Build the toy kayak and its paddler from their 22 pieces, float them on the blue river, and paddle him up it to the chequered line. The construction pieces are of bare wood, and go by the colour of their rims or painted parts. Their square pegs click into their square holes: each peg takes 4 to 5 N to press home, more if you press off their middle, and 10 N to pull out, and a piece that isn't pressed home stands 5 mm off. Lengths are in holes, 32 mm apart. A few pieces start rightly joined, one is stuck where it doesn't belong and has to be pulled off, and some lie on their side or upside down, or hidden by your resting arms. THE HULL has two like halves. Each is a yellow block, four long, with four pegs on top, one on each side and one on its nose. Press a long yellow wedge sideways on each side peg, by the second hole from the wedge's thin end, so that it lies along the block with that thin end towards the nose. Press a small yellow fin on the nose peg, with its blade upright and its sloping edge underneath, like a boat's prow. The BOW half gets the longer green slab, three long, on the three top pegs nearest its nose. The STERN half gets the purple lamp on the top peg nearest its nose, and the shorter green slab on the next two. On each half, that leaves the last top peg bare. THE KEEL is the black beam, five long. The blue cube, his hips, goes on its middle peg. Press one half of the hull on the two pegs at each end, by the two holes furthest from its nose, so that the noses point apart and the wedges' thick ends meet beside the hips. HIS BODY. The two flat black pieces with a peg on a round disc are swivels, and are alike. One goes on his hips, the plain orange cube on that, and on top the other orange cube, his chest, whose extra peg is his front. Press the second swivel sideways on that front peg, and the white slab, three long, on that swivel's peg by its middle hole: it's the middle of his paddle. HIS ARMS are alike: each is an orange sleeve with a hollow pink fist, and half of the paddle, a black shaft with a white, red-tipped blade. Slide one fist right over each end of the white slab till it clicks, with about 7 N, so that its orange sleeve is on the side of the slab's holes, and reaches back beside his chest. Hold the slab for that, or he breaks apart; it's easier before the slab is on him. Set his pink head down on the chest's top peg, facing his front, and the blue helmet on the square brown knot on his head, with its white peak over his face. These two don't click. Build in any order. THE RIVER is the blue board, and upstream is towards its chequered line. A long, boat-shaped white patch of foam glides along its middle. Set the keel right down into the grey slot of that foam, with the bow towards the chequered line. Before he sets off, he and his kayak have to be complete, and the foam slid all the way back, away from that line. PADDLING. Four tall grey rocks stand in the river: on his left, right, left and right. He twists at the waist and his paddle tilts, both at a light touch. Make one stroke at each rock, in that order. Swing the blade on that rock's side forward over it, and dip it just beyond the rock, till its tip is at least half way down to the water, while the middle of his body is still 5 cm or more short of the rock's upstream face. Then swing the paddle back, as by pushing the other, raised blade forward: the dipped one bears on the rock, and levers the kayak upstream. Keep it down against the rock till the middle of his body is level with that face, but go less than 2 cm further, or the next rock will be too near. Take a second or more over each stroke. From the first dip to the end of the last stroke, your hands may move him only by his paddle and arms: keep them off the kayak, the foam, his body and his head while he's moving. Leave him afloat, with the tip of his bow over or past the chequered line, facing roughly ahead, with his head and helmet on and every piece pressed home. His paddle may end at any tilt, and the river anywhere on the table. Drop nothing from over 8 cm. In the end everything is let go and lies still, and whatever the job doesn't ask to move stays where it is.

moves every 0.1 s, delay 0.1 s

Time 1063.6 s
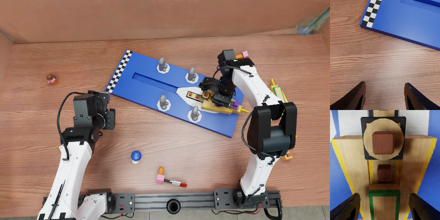C569 R558709342499600501538500593057 L450691326507581558600498490047

R500492502501500500500 L517495526503500499500
R500483505503500501500 L520494531503501500500
R499474508504500501500 L526496537504503499500
R498474510506499501500 L519496528503502499500
R499471510507500501500 L518497527502501499500
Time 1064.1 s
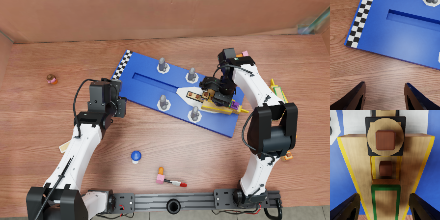C569 R558705343499600501538499593057 L458692336510580560599498486047

R500471508506500501500 L521495532503502499500
R501468508506500502500 L527496538504503499500
R501474507505500502500 L520497527503502500500
R501473507506501502500 L520497527503502500500
R501472506505501502500 L522495531503502499500
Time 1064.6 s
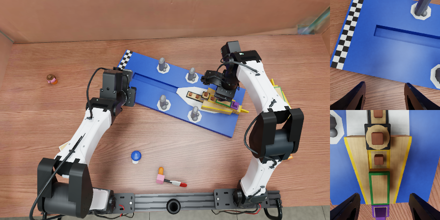C569 R558696344499600506538495592057 L466692349513578561598498481047

R501468506506501503500 L528496538504503499500
R501473507506501503500 L521497528503502499500
R500481506505501502500 L521498527503502499500
R499489504503501502500 L523497531503503499500
R499493502 L528497537503504499500
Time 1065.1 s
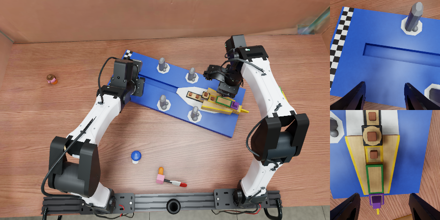C569 R559690345498600510539492592057 L476693361517576562597498476047

R499493502 L522499527502503499500
R498502500499500501500 L522499526502503499500
R496511498497499500500 L525499529503504499500
R496520495494498499500 L530500535503505499500
R497521494494499499500 L523502524501504500500
